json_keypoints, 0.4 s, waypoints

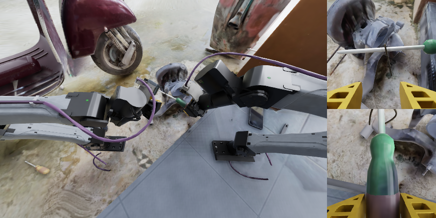R 139 -91 364, 28 44 -86, 83 -56 -2, 30. L 155 59 391, 70 -49 -52, -57 -82 -1, 34. Camera -83 2 736, 49 4 -87, 4 -100 -2
{"right": {"points": [105.6, -143.2, 467.1, 118.3, -76.7, 364.8, 160.0, -105.0, 364.0]}, "left": {"points": [70.8, 117.8, 452.6, 139.6, 37.0, 390.4, 170.9, 81.6, 390.9]}}

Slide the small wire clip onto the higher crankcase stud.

{"right": {"points": [106.5, -140.6, 476.6, 133.0, -76.4, 377.7, 157.0, -92.9, 377.7]}, "left": {"points": [76.7, 111.6, 442.3, 146.6, 30.8, 381.4, 176.8, 74.7, 381.2]}}
